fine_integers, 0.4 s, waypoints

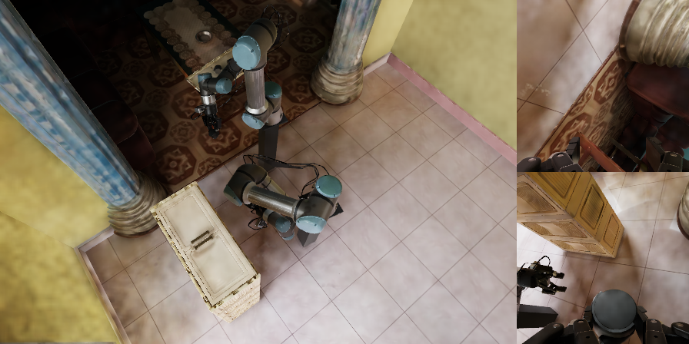R 332 -322 608, 16 58 -80, 45 -76 -46, 48. L 287 28 339, 32 -84 -43, 63 -15 76, 72. Camera 540 727 2162, -19 -41 -89, -91 42 0
33223,-32216,60845,-24881,-5391,-3920,4779,28654,2806,33936,18039,9064,-1283,7236

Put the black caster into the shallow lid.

31969,-52593,58754,-27949,-4017,-2992,781,28668,2790,33951,18034,9058,-1276,7189
